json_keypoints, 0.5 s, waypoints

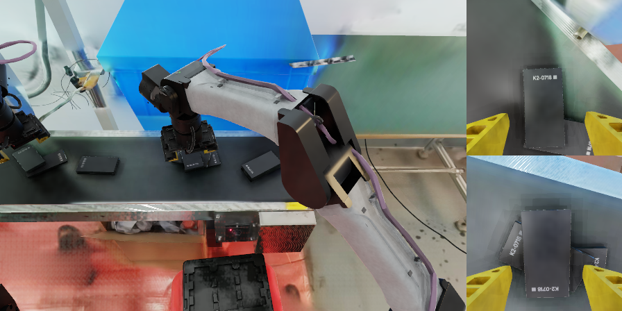R 387 66 40, 24 4 -97, 26 -97 2, 64. L 399 456 50, 26 26 -93, 70 -72 0, 68. Camera -53 -5 577, 62 -4 -78, -4 -100 3
{"right": {"points": [358.0, 61.0, 156.1, 376.2, 106.7, 38.9, 397.7, 25.5, 40.6]}, "left": {"points": [368.6, 425.4, 161.5, 430.2, 424.6, 49.5, 368.8, 487.5, 49.8]}}

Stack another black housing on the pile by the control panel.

{"right": {"points": [376.3, 63.8, 150.2, 393.3, 111.3, 33.5, 414.8, 29.9, 33.8]}, "left": {"points": [366.5, 420.3, 138.5, 427.2, 425.5, 26.0, 364.7, 488.0, 30.0]}}
